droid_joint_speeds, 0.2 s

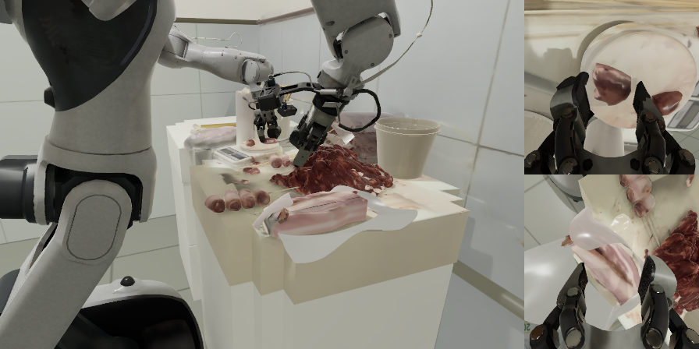R joints 49 -43 -73 -101 -102 -29 -50, 321 -261 163, -26 39 -88, 49 84 22, 67. L joints 29 -46 -25 -72 34 -41 -61, 481 281 58, 9 -19 -98, -91 -42 0, 51. Camera 14 -831 355, 35 87 -34, 93 -37 0

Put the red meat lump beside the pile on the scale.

[0.00, 0.00, 0.00, 0.00, 0.00, 0.00, 0.00, 0.44, -0.05, 0.08, -0.04, -0.14, -0.15, 0.02, -0.17, 0.57]
